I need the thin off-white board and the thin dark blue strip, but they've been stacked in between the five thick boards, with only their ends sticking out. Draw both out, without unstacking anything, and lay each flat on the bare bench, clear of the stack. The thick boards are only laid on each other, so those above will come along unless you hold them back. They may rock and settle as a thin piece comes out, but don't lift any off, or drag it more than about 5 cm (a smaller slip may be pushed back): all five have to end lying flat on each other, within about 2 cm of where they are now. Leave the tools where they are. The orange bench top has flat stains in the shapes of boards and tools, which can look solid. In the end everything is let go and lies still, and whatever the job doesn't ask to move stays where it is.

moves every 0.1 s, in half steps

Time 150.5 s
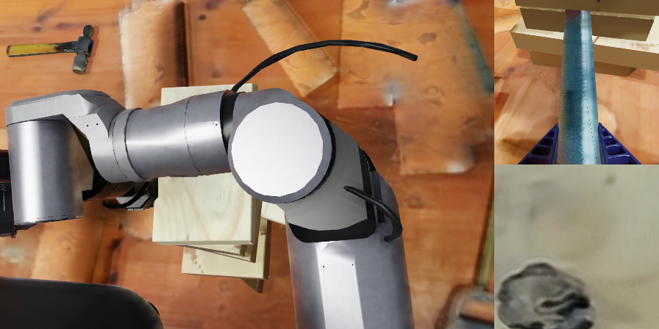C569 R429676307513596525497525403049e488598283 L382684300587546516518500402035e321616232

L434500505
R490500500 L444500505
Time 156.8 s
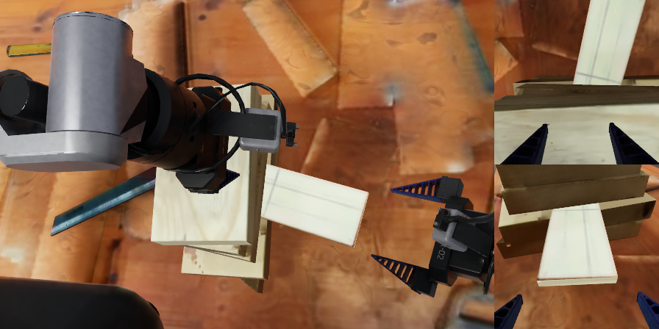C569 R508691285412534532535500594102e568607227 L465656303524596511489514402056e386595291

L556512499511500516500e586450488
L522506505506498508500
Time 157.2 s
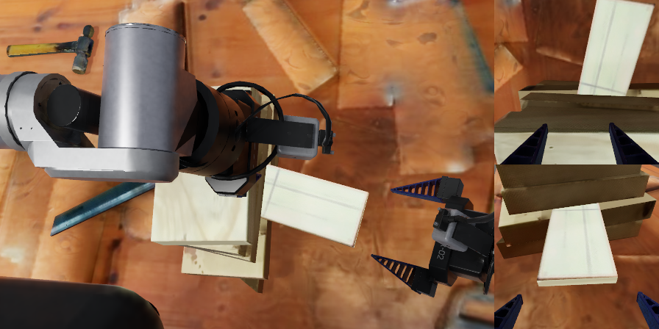C569 R508691285412534532535500594102e568607227 L470657303520597515488517402056e394590290

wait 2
R482506505 L502516500498500506500
R466510510 L504530500498498508500
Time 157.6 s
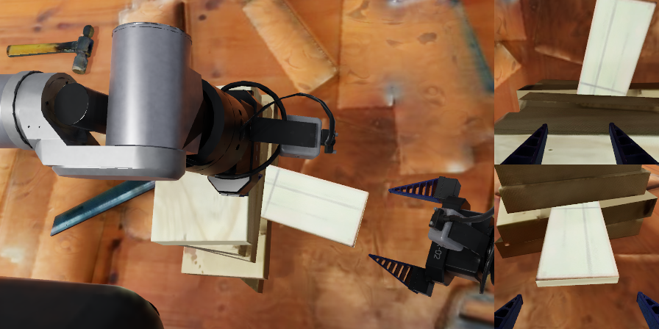C569 R506692285412535532535500594102e568608227 L470659303518597514488517402056e396591290

R449512516500496502500 L506552498499498514500
R443516521 L506568500497498518500e554496491
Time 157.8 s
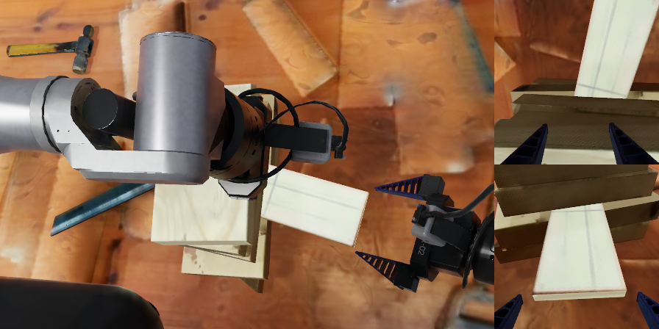C569 R501694287412535531534501594102e568610229 L471666303512598513488515402056e401592290

R443516521 L502576498495498518500e557496487
R449514518 L500570506499498518500
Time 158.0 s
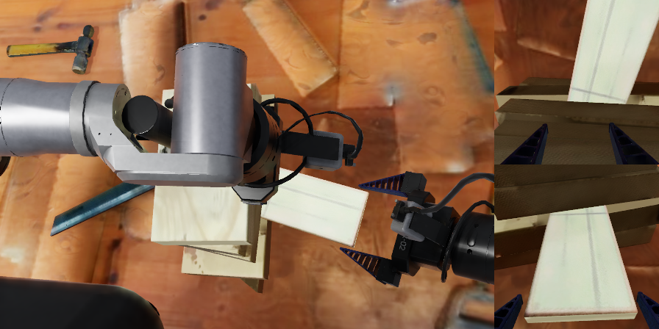C569 R496696289411535531533501594102e567613231 L471673303506599512488513402056e406592289

R471506511e498514508 L500542502499498512500e532520496
R490498504e500504500 L500510500e508516502
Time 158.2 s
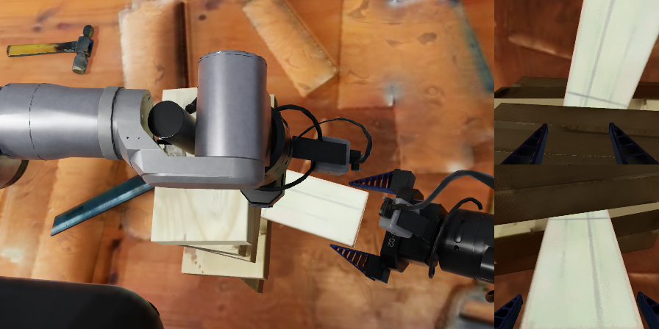C569 R493697290411534531533501594102e567614232 L471677303502599512488512401056e409594288

R492502504 L500526502500500504500
R492502504e500502502 L502528496e510526504
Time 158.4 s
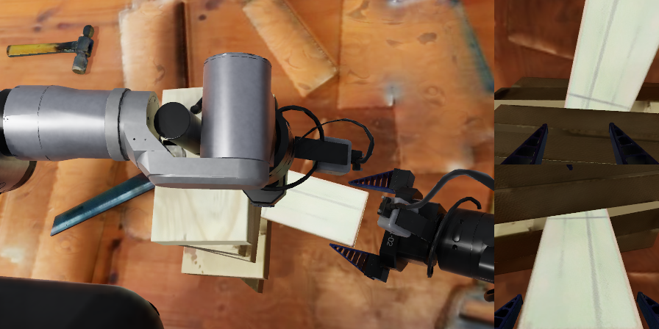C569 R493697290411534531533501594102e567614232 L471679303501599512488512401056e410596289

R494498500e500500500 L498512498e502524504
R490500504 L500526500498500506500
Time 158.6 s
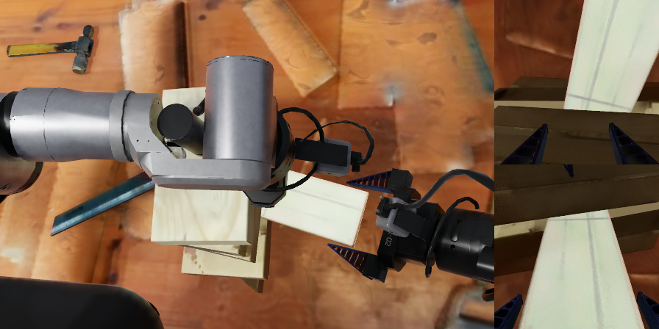C569 R492697290411534531533501594102e567615232 L471681304500599511488511401056e410599289

R490502504502500500460 L500548496498500506500
R490500502502500500460 L498552496
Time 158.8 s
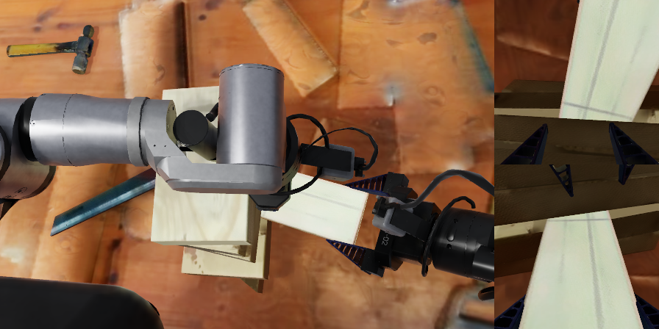C569 R491697291411534531533500594089e567615232 L471686303499599511488511401056e412602289

R496500502500500500460 L498536500
R498500500500500500460 L500526498
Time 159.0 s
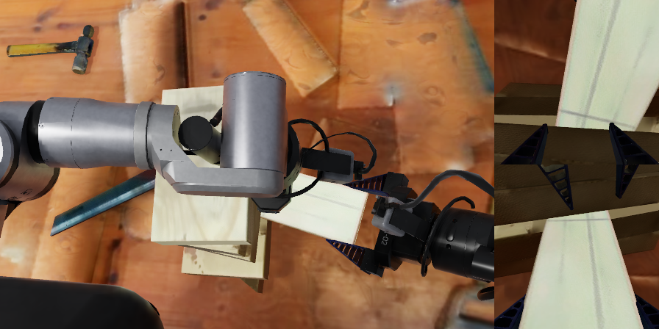C569 R491698291411534531533500594089e567615232 L471689303498599511488511401056e412604289

R498500500500500500460 L500512500
L500506498
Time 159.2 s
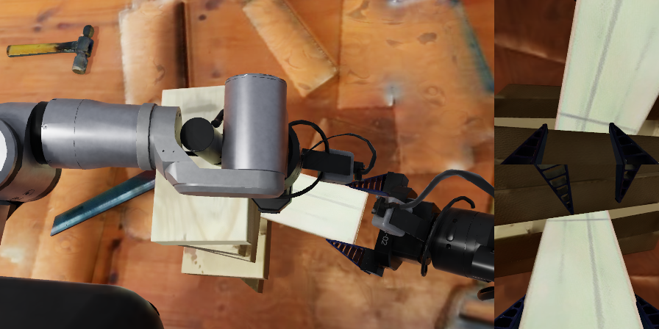C569 R491698291411534531533500594089e567615232 L471690303498599511488511401056e412604289

hold
Le506492498
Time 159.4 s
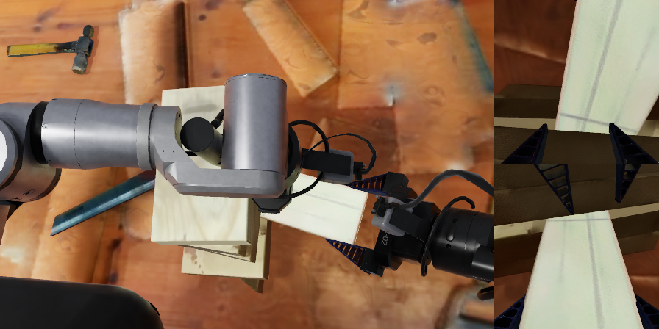C569 R491698291411534531533500594089e567615232 L471691303498599511488510401056e412604289

Le506492498
hold
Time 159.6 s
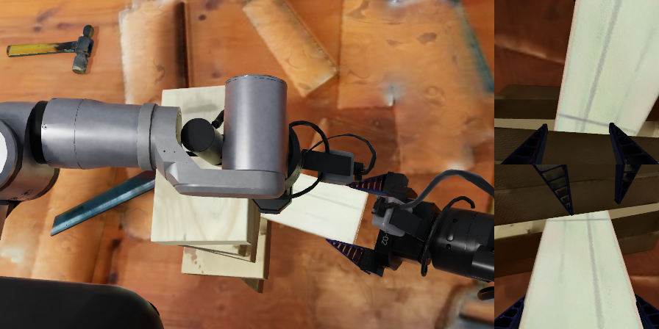C569 R491698291411534531533500594089e567615232 L471691303498599511488511401056e413603289

hold
hold
R502502502 L488498501500500504500
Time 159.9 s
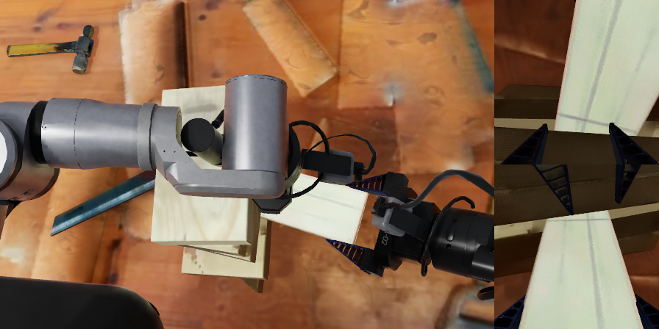C569 R491698291411534531533500594089e567615232 L470691303498599511488511401056e413603289

R506502502 L478500501500498506500
R514506503 L474500503
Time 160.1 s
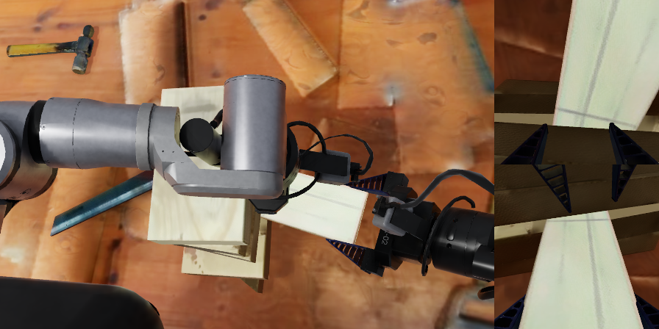C569 R491697291411533531533501594089e567616232 L468690303496599511488511401056e412603289

R522508505 L476500503500500504500
R528510503 L486500503e502482498
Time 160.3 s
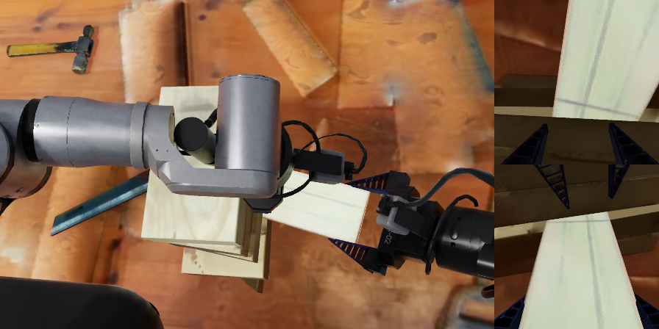C569 R492697291410532531533501595089e567616233 L467690303496599511488510401056e411602289

R532510502 L494502500e506484496
R536510502 L496498504
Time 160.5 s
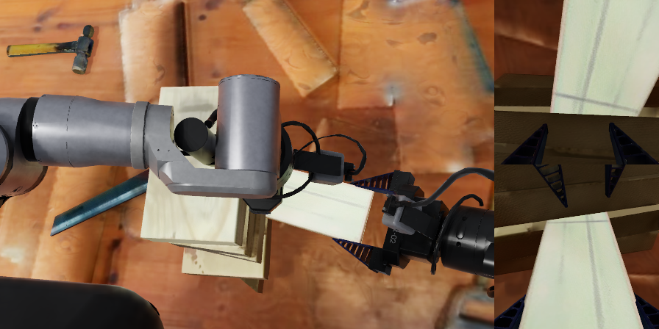C569 R494697291410532530532501595089e567616233 L467690303496599511488510401056e412600289

R538510502 L496500502
R540510502 L492500502
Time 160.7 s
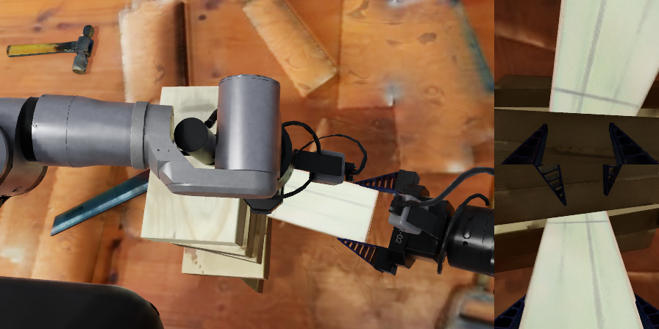C569 R496697291410532530532501595089e567616233 L467690303496599511488510401056e412600289

R542510500500502494490 L492500502
R544510500500502494490 L492502502
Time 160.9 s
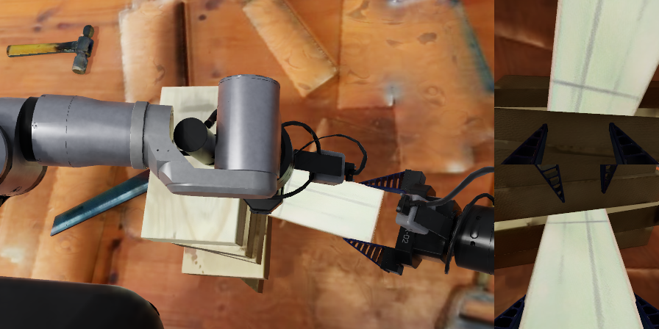C569 R497697291410532530532501595089e567616233 L467690303496599511488510401056e412600289

R544510502500504494490 L492502502
R500500500500500500490 L500500500
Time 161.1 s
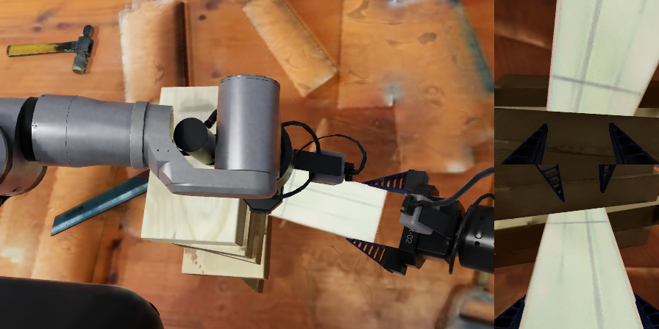C569 R499697291410532530532501595089e567616232 L467690303496599511488510401056e412600289

R500500500 L500500500500500500500
R500496500
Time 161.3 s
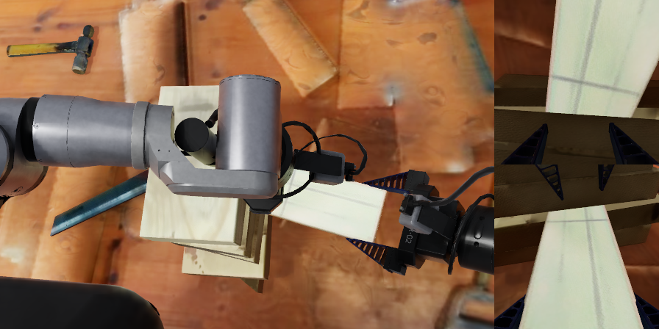C569 R499697291410532530532501595089e567616232 L467690303495599511488510401056e412600289

R494496500
R492498498
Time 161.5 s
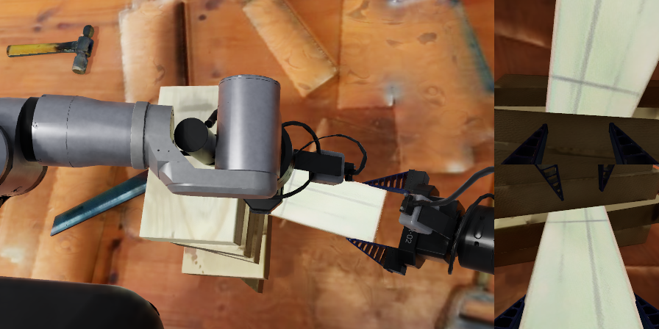C569 R499697291410532530532501595089e567616232 L467690303496599511488510401056e412600289

R494498498
R496498500
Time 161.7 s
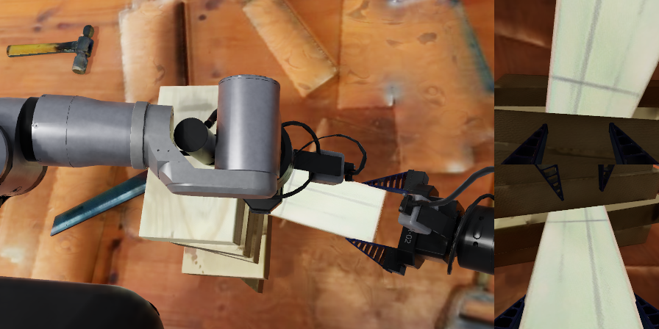C569 R499697291410532530532501595089e567616232 L467690303496599511488510401056e412600289

R496498500
R498498500
R502500500
R508500500 L498500500
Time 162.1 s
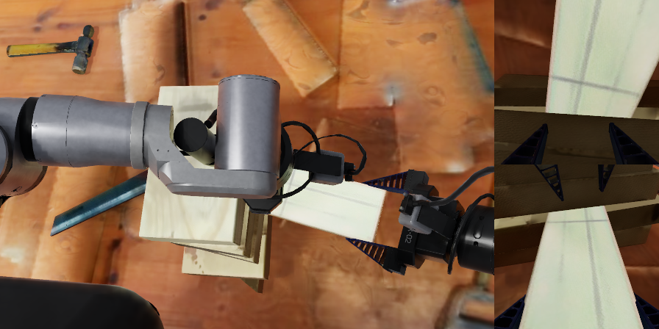C569 R499697291410532530532501595089e567616232 L467690303496599511488510401056e412600289

R516500499
R520502499
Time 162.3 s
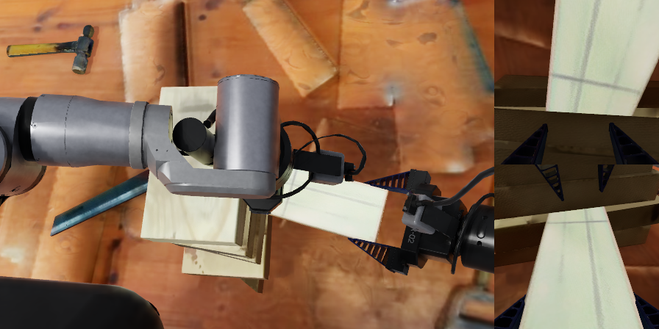C569 R500697291410531530532501595089e567616232 L467690303496599511488510401056e411600289

R522504499
R526506499500502496490 L496502500
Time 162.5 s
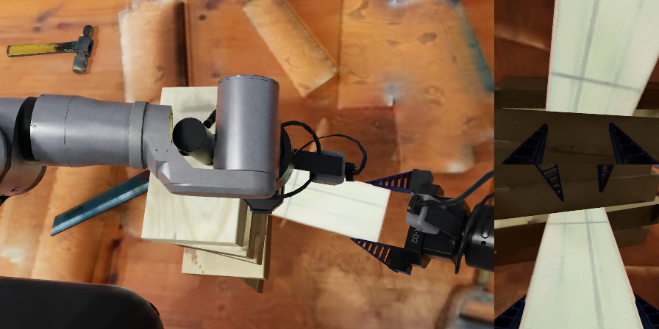C569 R500697291409530530531501595089e567616233 L467690303497599511488510401056e411600289

R528508499500502494490 L494502502
R534508500500502494490 L494502502
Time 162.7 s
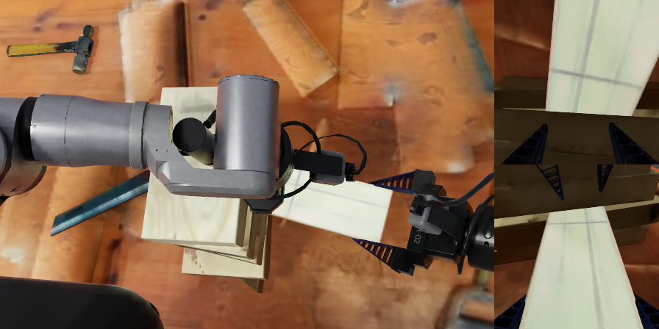C569 R501697291410531530531501595089e567616232 L467690303497599511488510401056e411600289

R536508500500504494490 L494502500
R500500500500500500490 L500500500
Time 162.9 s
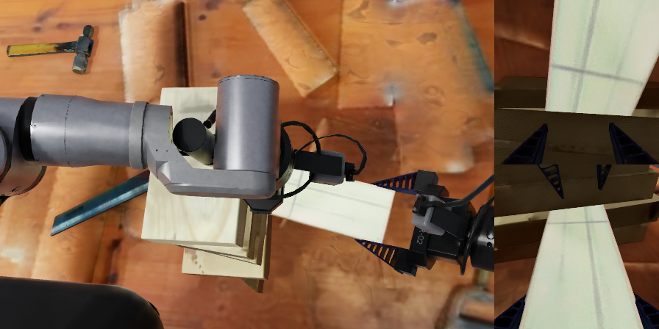C569 R502697290410531530531501595089e567616232 L467690303497599511488510401056e411600289

R500500500
R500498500
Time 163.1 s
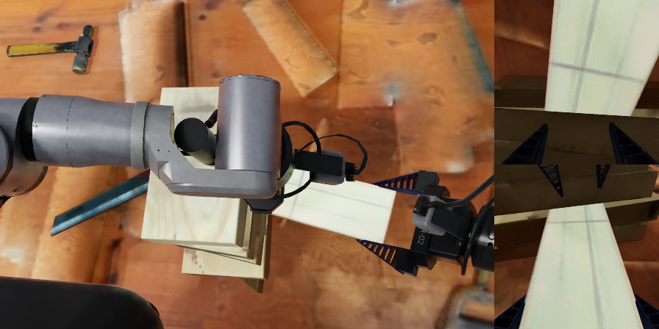C569 R502697290410531530532501595089e567616232 L467690303496599511488510401056e412600289

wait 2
R502498500 L498500500
R506498500
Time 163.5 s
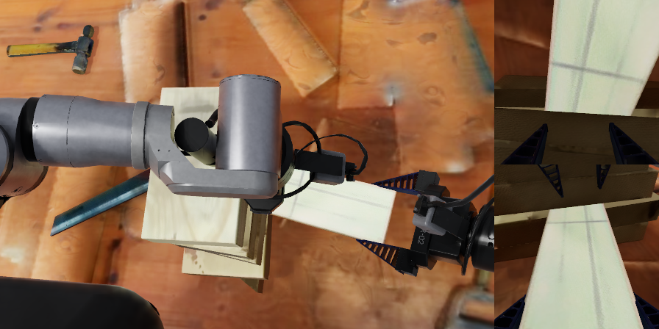C569 R502697290410531530531501595089e567616232 L467690303496599511488510401056e412600289

R510500500 L496500500
R514502501500502498490 L496500500
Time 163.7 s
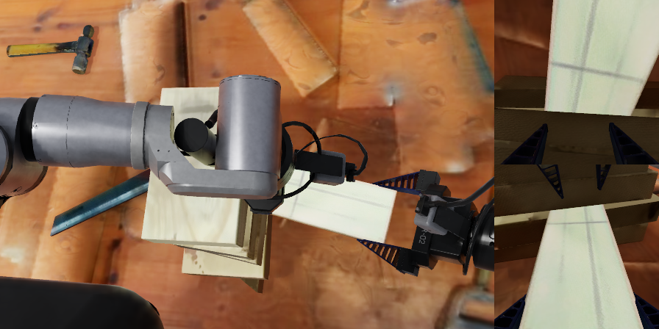C569 R503697290409530529531501595089e567616232 L467690303496599511488510401056e412600289

R518504501 L496500500
R522504501 L496500502
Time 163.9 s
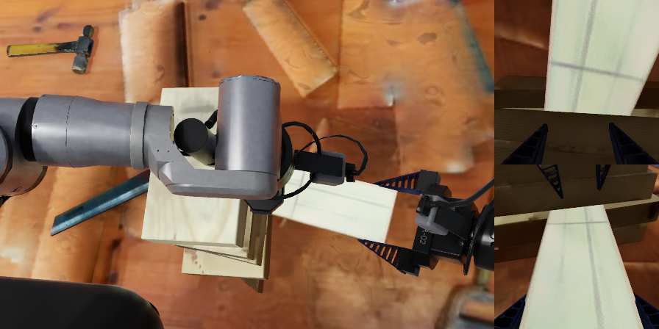C569 R503697290409530529531501595089e567616232 L467690303496599511488510401056e412600289

R526506501500502494490 L494500502
R528508503500504494490 L494500502
